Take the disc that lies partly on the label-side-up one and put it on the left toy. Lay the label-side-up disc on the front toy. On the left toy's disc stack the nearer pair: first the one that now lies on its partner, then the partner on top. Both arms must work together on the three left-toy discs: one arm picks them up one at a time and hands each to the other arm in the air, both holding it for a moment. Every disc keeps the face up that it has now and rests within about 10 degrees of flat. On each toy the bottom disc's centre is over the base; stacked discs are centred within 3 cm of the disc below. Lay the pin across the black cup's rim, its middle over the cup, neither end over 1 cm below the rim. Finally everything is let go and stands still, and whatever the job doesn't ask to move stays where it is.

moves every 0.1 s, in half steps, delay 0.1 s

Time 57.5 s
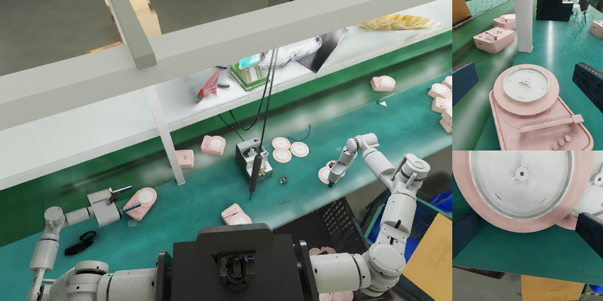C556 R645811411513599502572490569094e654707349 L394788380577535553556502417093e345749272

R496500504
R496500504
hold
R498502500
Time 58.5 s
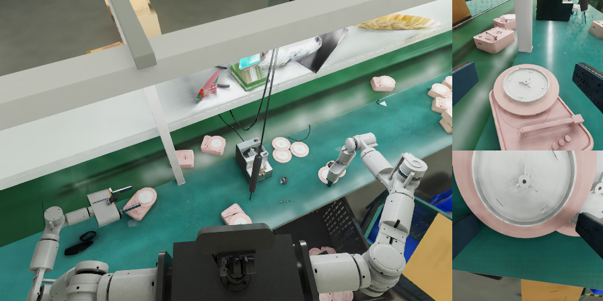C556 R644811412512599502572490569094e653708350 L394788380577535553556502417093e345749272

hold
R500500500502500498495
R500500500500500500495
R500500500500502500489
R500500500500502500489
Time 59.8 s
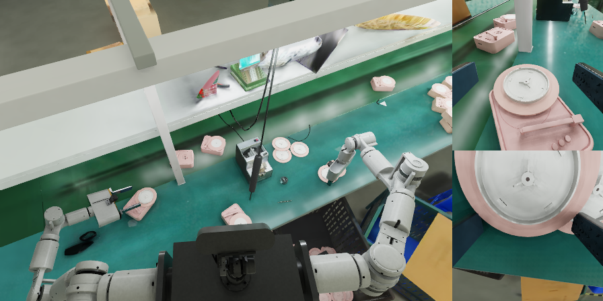C556 R643809412513599502572489569086e653707350 L394788380577535553556502417093e345749272

R500478500
R500488502
R502496502
hold
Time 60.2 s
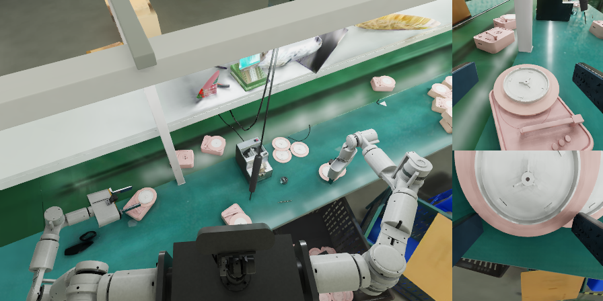C556 R643805412513599502572489569086e654705349 L394788380577535553556502417093e345749272

hold
R482498497500498502500e498500502
R431488491498492506500e489498509
R370472480495486510500e473498518
R323454461491480513500e460498527
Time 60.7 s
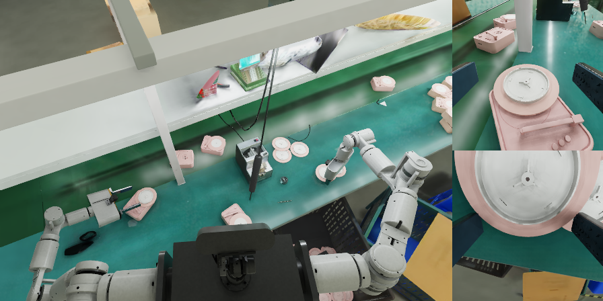C556 R634804410510599501570492571086e653704350 L394788380577535553556502417093e345749272

R299438439491474513500e452494530
R299426417493468509500e446492530
R318418400494466504500e442490530
R347416389498466502500e440490529
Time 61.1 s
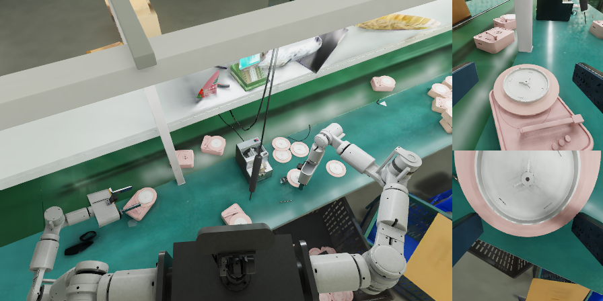C556 R593790396503600496555502583086e643703356 L394788380577535553556502417093e345749272

R381418389502466498500e442488525
R416428400504468494500e444488522
R446442420508474493500e453490518
R468458442508480495500e467492511
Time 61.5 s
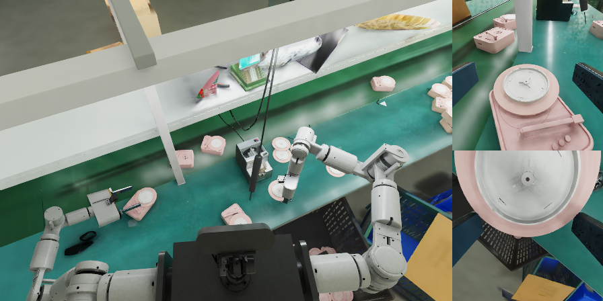C556 R570774374505600498535500594086e632701361 L394788380577535553556502417093e345749272

R483476467506488498500e482494505
R495492488e494498502
hold
hold
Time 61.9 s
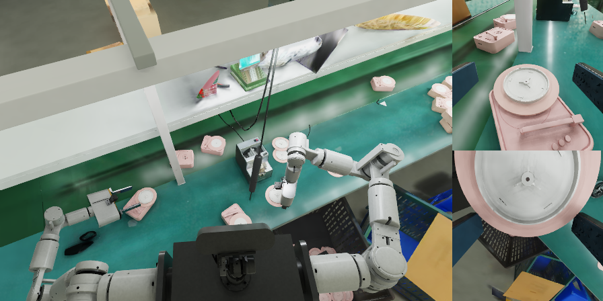C556 R567770368507600502528496596086e627700363 L394788380577535553556502417093e345749272

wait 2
R480498504500496502500e482502503
R431496511498488502500e437502513
R375494512498478502500e381504519
R339494498498470502500e346504512
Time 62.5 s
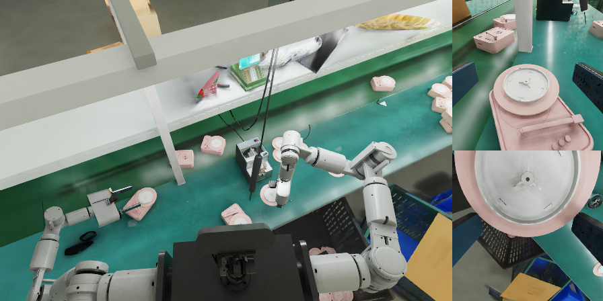C556 R558769370507600502522497597086e618700364 L394788380577535553556502417093e345749272

R336494480496468502500e339502496
R361496468496474500500e362500484
R410498473498484498500e409500485
R465498487498492500500e463500493
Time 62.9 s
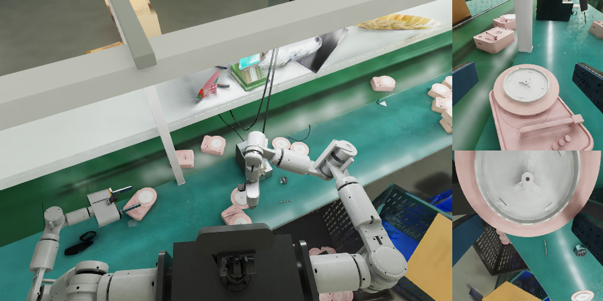C556 R527768366505600501503499600086e591700364 L394788380577535553556502417093e345749272

R494500496
hold
hold
hold
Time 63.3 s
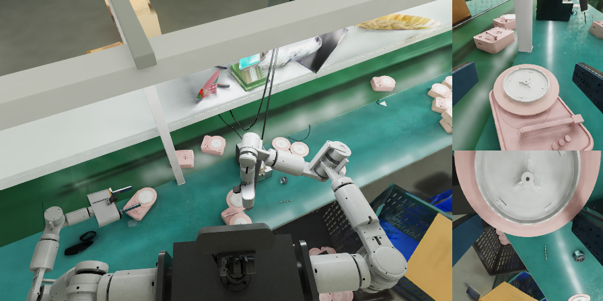C556 R524768365505600500500500600086e587700363 L394788380577535553556502417093e346749273

L518504501498502498500e504506506
L566516499494510494500e522526520
L630524496489520489500e545548543
L690518496489530485500e569562565
L736500492491540485500e591564589
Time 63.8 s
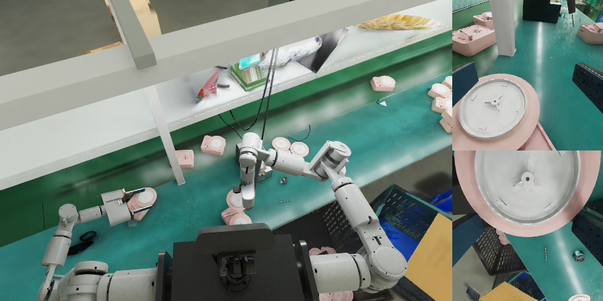C556 R524768365505600500500500600086e587700363 L414792379584533542547492412093e353755279

L764470486495546488500e611556608
L771442479502550494500e623540619
L756420470510550501500e628518623
L730408462516546505500e623498615
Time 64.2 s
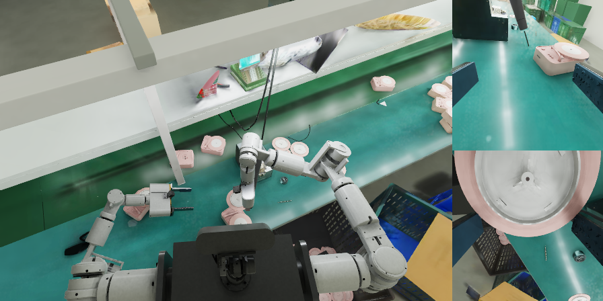C556 R524768365505600500500500600086e587700363 L468785374595529510514487402093e375765300

L688410462521538506500e610484598
L636426466519528507500e588478572
L579452478512516505500e553484542
L529482492504506502500e519492517
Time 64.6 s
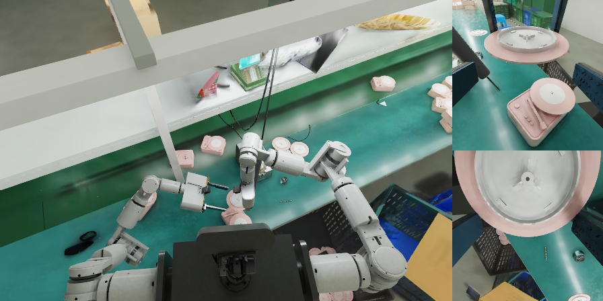C556 R524768365505600500500500600086e587700363 L503768367594533490490499401093e395763318

L506496500
hold
hold
hold
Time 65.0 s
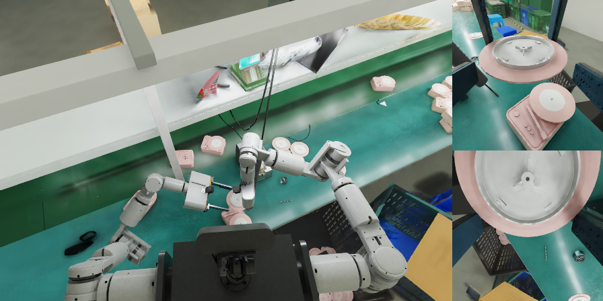C556 R524768365505600500500500600086e587700363 L506767366594534489488500401093e397762320

L502500500
L504500500502498500500
L506500500
L506500500
L506498500500498500500
L506500500
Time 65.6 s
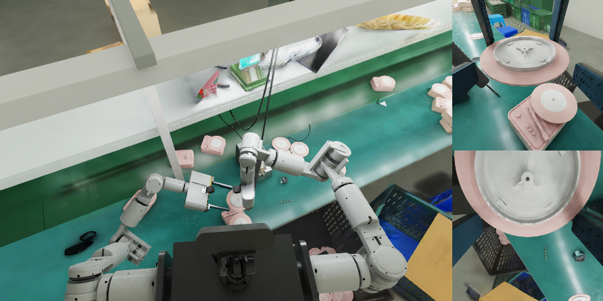C556 R524768365505600500500500600086e587700363 L506767367594534491489501401093e397762320

L504500502502498500500
L504500502
L504500500
L504500500
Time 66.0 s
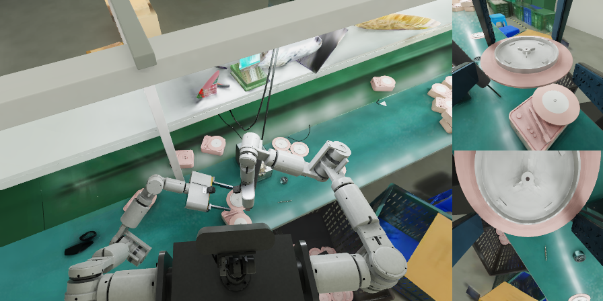C556 R524768365505600500500500600086e587700363 L507767367594534492491502400093e398763319

L506500500
L506498500
L506498498
L504500500
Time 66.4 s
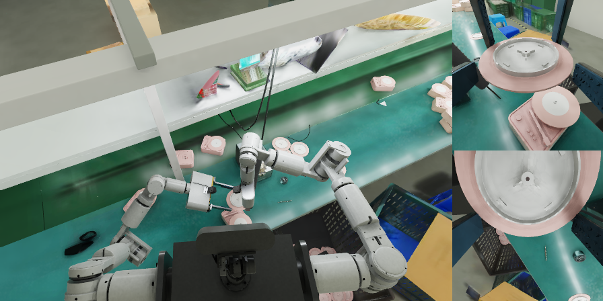C556 R524768365505600500500500600086e587700363 L508767367594534492491502400093e399763319

hold
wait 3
L502500500500498500495
L502500500500498500495
L500500498500500500494
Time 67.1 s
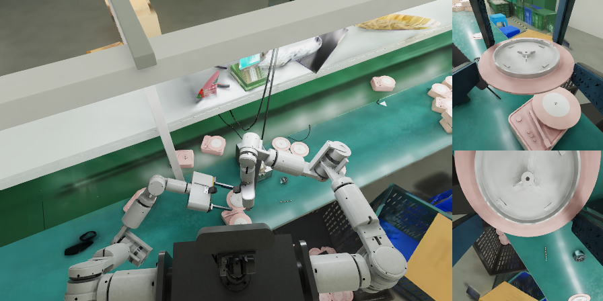C556 R525768365505600500500500600086e587700363 L509767367594534492491502400090e399763319

L500500500500500500494
L500500500500500500494
L500500500500500500495
L500500500500500500495
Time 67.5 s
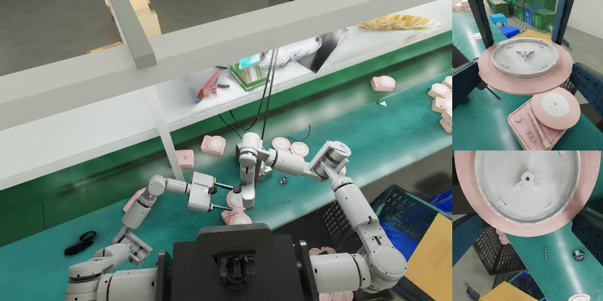C556 R525768365505600500500500600086e587700363 L509767366594534492491502400088e399763319

L500500500500500500507
hold
hold
hold
R500500500500500500514 L500500500500500500504
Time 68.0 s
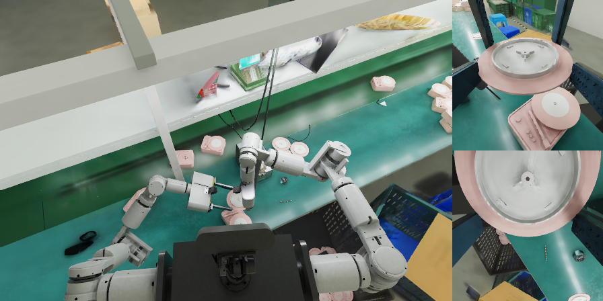C556 R525768365505600500500500600086e587700363 L509767366594534492491502400088e399763319

R500500500500500500509
R500500500500500500505
hold
hold
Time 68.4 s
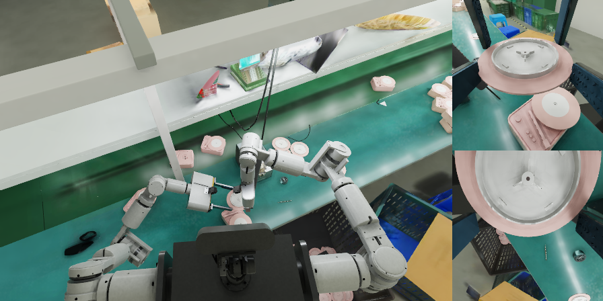C556 R525768365505600500500500600094e587701363 L509767366594534492491502400088e399763319

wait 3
R504500502
R508500501
R508500499
R506500500
R506498500
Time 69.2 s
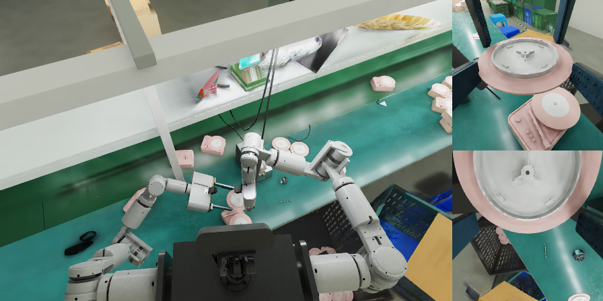C556 R526768366505600500500500600094e588701363 L509767366594534492491502400088e399763319

R504496500
R504496500
R504498502
R504498500
